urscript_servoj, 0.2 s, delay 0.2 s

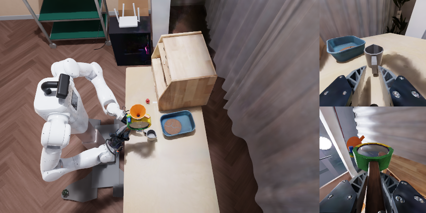R joints -119 -66 76 -106 88 -7 58, 327 -101 251, 66 42 62, 68 1 -73, 24. L joints 72 -54 -17 -105 -39 7 33, 403 -47 55, 78 -50 -38, -55 -83 -3, 27. Camera 472 -586 1431, 5 46 -89, 100 -9 1
servoj([-2.0791, -1.1541, 1.3228, -1.8425, 1.5420, -0.1183, 1.0164]) # right
rq_move(184) # right
servoj([1.2497, -0.9423, -0.3039, -1.8357, -0.6886, 0.1212, 0.5709]) # left
rq_move(175) # left

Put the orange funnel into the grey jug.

rq_move(255) # right
servoj([1.0768, -0.7774, -0.2936, -2.0314, -0.6435, 0.3739, 0.4186]) # left
rq_move(171) # left
